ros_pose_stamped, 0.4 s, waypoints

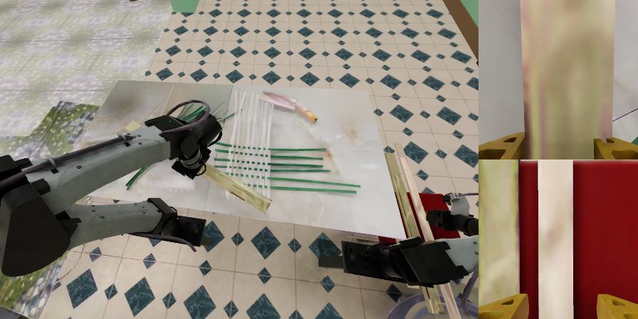R 221 -644 -198, 47 4 -88, 8 -100 0, 38. L 191 262 79, 22 23 -95, 91 -40 11, 32. Camera -55 36 619, 46 14 -88, 16 -98 -7
right_pose: {position: {x: 0.2210, y: -0.6444, z: -0.1981}, orientation: {x: -0.969, y: -0.041, z: -0.242, w: 0.009}}
right_gripper: {position: 0.0378}
left_pose: {position: {x: 0.1910, y: 0.2623, z: 0.0791}, orientation: {x: -0.822, y: -0.545, z: -0.159, w: 0.036}}
left_gripper: {position: 0.0319}

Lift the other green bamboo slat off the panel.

right_pose: {position: {x: 0.2204, y: -0.6268, z: -0.1271}, orientation: {x: -0.971, y: -0.055, z: -0.232, w: -0.011}}
right_gripper: {position: 0.0525}
left_pose: {position: {x: 0.1840, y: 0.2621, z: 0.0445}, orientation: {x: -0.817, y: -0.551, z: -0.143, w: 0.096}}
left_gripper: {position: 0.0000}
